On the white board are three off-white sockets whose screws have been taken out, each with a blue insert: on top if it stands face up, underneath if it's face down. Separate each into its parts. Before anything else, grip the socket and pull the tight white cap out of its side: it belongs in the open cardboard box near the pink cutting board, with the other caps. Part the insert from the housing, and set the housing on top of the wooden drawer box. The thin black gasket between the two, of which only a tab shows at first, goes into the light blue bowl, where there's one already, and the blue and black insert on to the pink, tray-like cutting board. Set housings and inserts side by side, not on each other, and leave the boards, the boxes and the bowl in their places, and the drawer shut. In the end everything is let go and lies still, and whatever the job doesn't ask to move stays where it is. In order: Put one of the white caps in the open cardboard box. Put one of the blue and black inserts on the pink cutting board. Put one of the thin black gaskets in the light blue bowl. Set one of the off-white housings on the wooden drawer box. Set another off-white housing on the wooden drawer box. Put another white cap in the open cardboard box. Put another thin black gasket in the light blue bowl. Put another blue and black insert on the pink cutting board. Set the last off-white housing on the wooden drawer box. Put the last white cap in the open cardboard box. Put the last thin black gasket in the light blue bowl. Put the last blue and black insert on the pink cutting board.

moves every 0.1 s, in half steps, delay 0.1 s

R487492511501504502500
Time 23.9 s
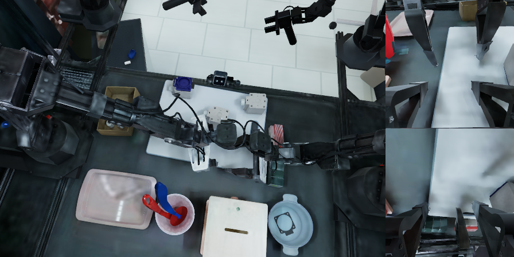C569 R522681304549587502498499600061 L531684298412547509486494401062

R473482524503506501500
R451462549503508501483 L492486514507502497500
R435446571503510501483 L484474526517504493500
R427444587500508500490 L463446553528508489472
R424446592499506498500 L448428570533510485472
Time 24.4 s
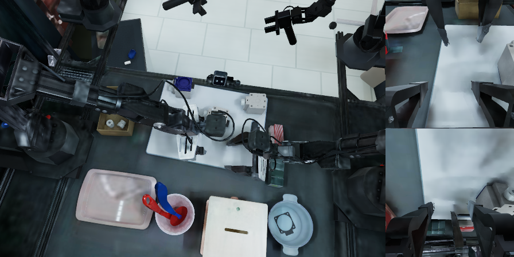C569 R512676312546589500508496600045 L530683301415550514484500401056

R425454598498504494500 L443426589528514478483
R427460600497502493500 L441430601522516474500
R429470603496498491500 L446440614510516470500
R430478605496494491500 L452450624499516470500
R436490609496492489500 L460466634489512468500
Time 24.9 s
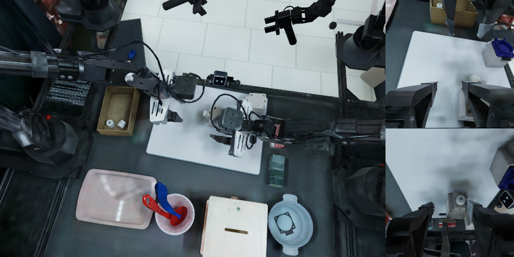C569 R496668334550587497515495599045 L519672320429563531478521405034

R440498610496492489500 L460476634480508471500
R451520610492492490500 L468492631471502475500
R460536606490494491500 L474506631468494478500
R478556580487496494500 L487522608468488485500
R492562557488498496500 L497534589468486491500
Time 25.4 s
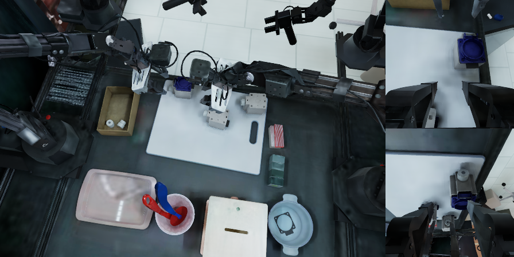C569 R484672357555583495513497599045 L513675348447583518481509402034

R505556530492498497500 L491532553481490497500
R508548516 L485528527493496503500
R506526510 L482504509
R504512505 L483488505504498505500
R500506500 L486478503504498505500
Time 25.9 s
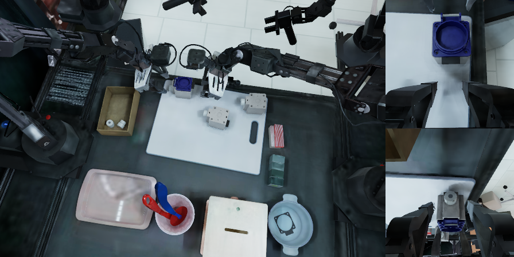C569 R484683363557582493513500599045 L514686357451587505485497401034

L486474503504496505500
L486472503504496505500
L487472505504498505500
L490478502
L491482499
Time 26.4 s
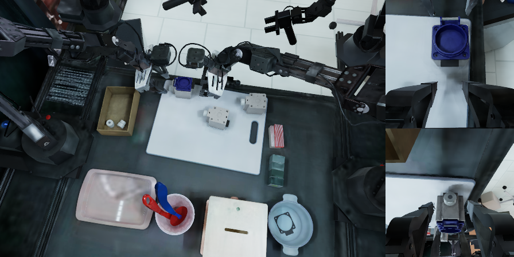C569 R484683363557582493512500599045 L513685357450587505485498401034

L493484498
L496486500
L498490501
L499494503
L499494503
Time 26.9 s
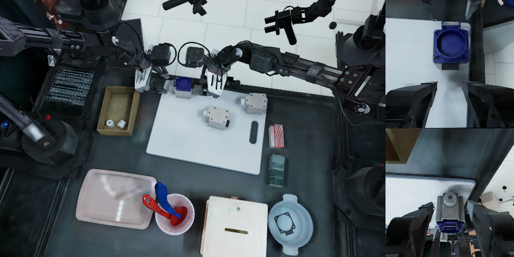C569 R484683363557582493512500599045 L512683357449586505486498401034

hold
hold
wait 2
R501502502 L500506500
R501508502 L500514500
R501508502 L501512502
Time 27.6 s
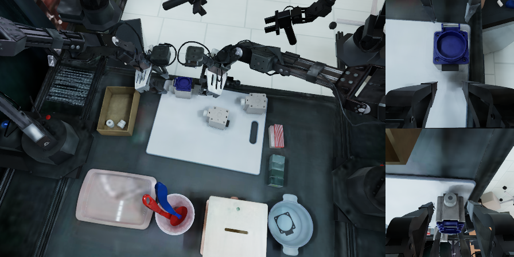C569 R484684363557582492512501599045 L512682357449586506486498401034

R501510502 L502518499
R498514501 L504526499
R498512501 L505528496
R500512500 L505534496
R501514502 L507540495
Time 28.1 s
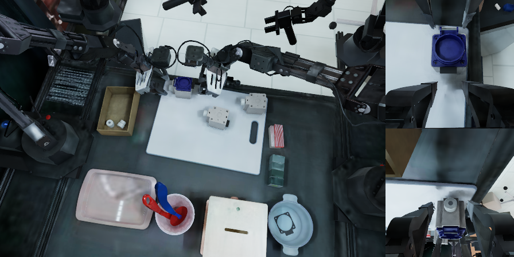C569 R484686363557582492512501599045 L511682358448585507486500401034

R500512500 L507538495
R500512500 L508540493
R500514500 L509542494
R500512500 L508542493
R500512500 L508544493
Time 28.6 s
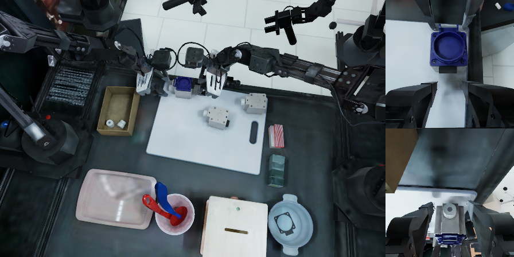C569 R484689363557582493512501599045 L511685358447585507486500401034

R499514498 L510546492
R499512498 L510542492
R500512500 L508542493
R500500500 L500500500500500500500
R500500500500500500500 L500500500
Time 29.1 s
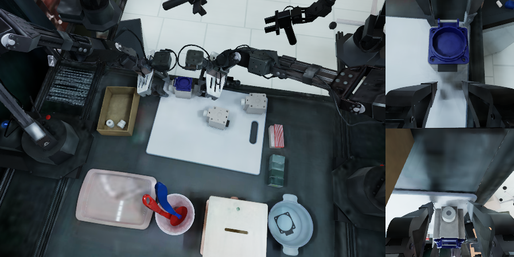C569 R484690363558581493512500599045 L511687358447585507486500401034

R500500500
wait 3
L500508500
L501514497
L501512497
L504520494
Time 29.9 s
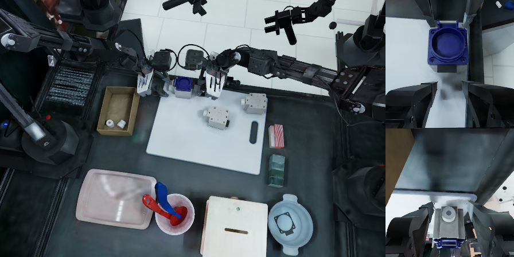C569 R484690363558581493512500599045 L511687358447584508486500401034

L505528491
L505526491
L505528491
L506532489
L506532489
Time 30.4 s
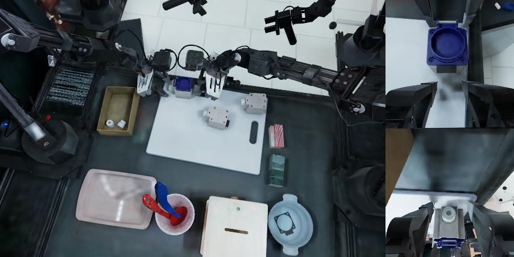C569 R484690363558581493512500599045 L510687359446584509486501401034

L508536486
L508540488
L508538488
L508538488
L508540488
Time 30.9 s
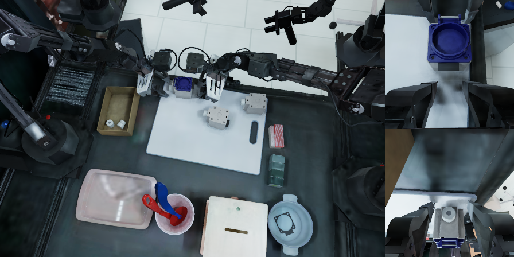C569 R484690363558581493512500599045 L511689358446584509486501401034

L508538486
L508538488
L508542488
L509538490
L510534487
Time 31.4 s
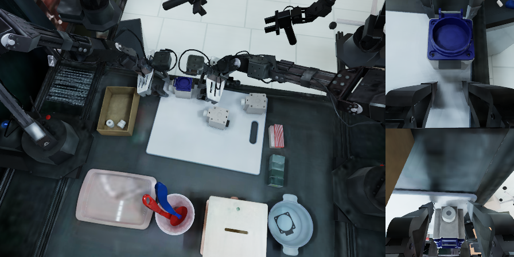C569 R484690363558581493512500599045 L511691358446583509486501401034

L511534489496500495500
L500500500500500500500
L500500500
hold
hold
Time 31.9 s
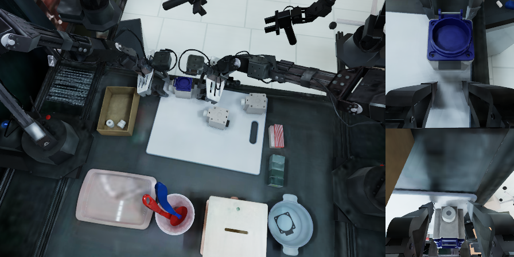C569 R484690363558581493512500599045 L510691358445583509486501401034

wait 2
R504496499 L499484503496500501500
R511490496 L494460502494498502500
R515486494 L493458503498498516500
R517486493 L494462507501500530500
R515484494 L502478510501504530500
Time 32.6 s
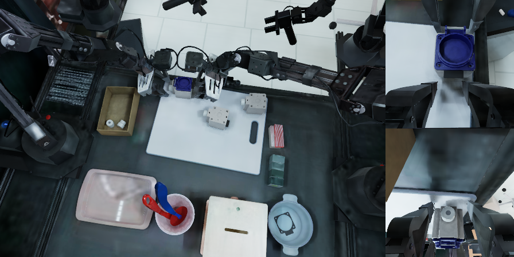C569 R485690363557582493511501599045 L508686357441580506490500401034

R513484495 L508490514498508522500
R512486497 L507498508496506512527
R510486498 L508500503498504505527
R510486498 L507502502498504501517
R510486498 L510502503
